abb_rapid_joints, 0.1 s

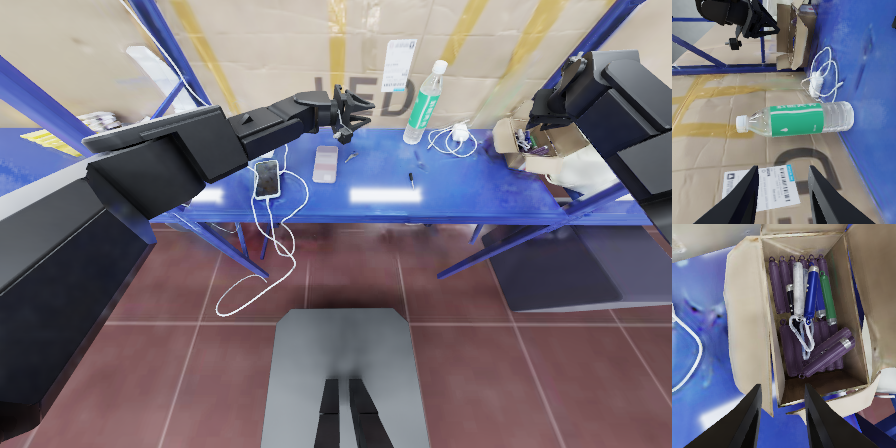R joints -59 46 45 -59 -47 -24 74, 698 -522 128, 36 -32 -88, -38 -91 18, 29. L joints 66 -17 -80 57 -25 4 37, 707 -59 160, 22 -97 -13, -3 13 -99, 33. Torso joints 100. Base. Camera 218 29 446, 49 0 -87, -1 -100 0
T_ROB_R: MoveAbsJ [-58.7,46.1,45.2,-59.1,-47.0,-24.2,74.4], vmax, fine, tool0;
T_ROB_R: g_MoveTo 29.0;
T_ROB_L: MoveAbsJ [66.4,-17.1,-79.9,57.1,-25.0,3.9,37.0], vmax, fine, tool0;
T_ROB_L: g_MoveTo 33.3;
Set_torso [100.0];
Set_base [0.0,0.0,0.0];

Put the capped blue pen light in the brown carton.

T_ROB_R: MoveAbsJ [-58.5,46.4,45.2,-60.8,-46.8,-25.3,75.2], vmax, fine, tool0;
T_ROB_R: g_MoveTo 29.7;
T_ROB_L: g_MoveTo 34.1;
